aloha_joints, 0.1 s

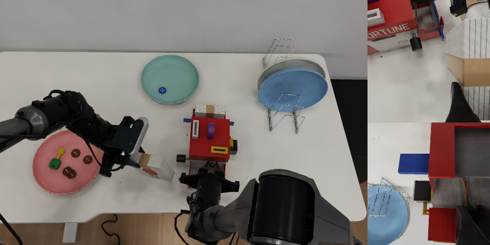R joints 74 122 -41 -84 54 -20, 239 -93 101, 77 -18 -61, 18 98 -6, 14. L joints -19 98 -51 -41 53 115, 235 97 180, -15 -51 -85, -95 30 -1, 28. Camera -2 1 854, 44 -2 -90, -1 -100 2
[-0.338, 1.709, -0.895, -0.710, 0.917, 2.013, 0.28, 1.292, 2.124, -0.707, -1.465, 0.950, -0.344, 0.14]

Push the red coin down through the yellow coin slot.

[-0.338, 1.709, -0.895, -0.710, 0.917, 2.013, 0.17, 1.312, 2.081, -0.680, -1.437, 0.956, -0.356, 0.00]
